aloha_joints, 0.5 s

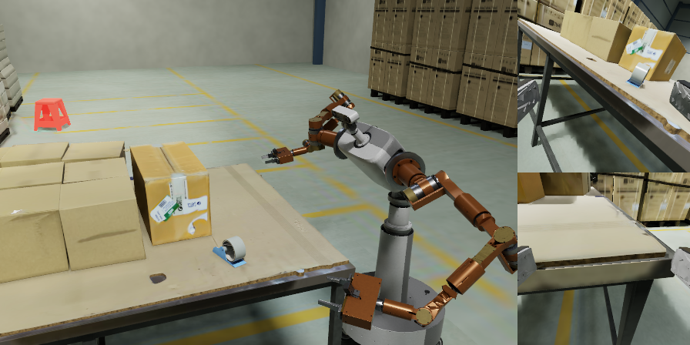R joints 39 -71 -45 -120 57 -35 9, 431 -716 46, 97 -18 -18, -18 -98 0, 84. L joints 73 10 -82 -77 -35 -57 -58, 804 627 86, 70 -71 4, -68 -65 34, 84. Base. Camera 1447 1639 901, -36 -87 -34, -92 38 0
[1.278, 0.180, -1.430, -1.341, -0.614, -0.997, -1.014, 0.99, 0.686, -1.233, -0.779, -2.087, 0.987, -0.607, 0.164, 1.00, 0.000, 0.000, 0.000]

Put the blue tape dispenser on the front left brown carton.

[1.278, 0.180, -1.430, -1.341, -0.614, -0.997, -1.014, 1.00, 0.686, -1.233, -0.779, -2.087, 0.987, -0.607, 0.164, 1.00, 0.019, -0.016, 0.000]
